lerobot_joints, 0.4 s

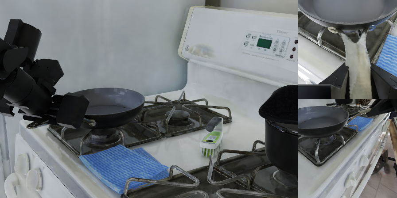R joints 43 90 48 0 9 7, 321 267 94, 64 39 -66, 53 -85 0, 15. Camera 45 -503 387, 51 81 -30, 84 -54 0
{"j1.pos": 43.3, "j2.pos": 89.6, "j3.pos": 47.9, "j4.pos": -0.4, "j5.pos": 8.7, "j6.pos": 7.4, "grip.pos": 17}

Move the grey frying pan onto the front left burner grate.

{"j1.pos": 43.3, "j2.pos": 89.8, "j3.pos": 48.0, "j4.pos": -0.2, "j5.pos": 8.7, "j6.pos": 7.4, "grip.pos": 45}
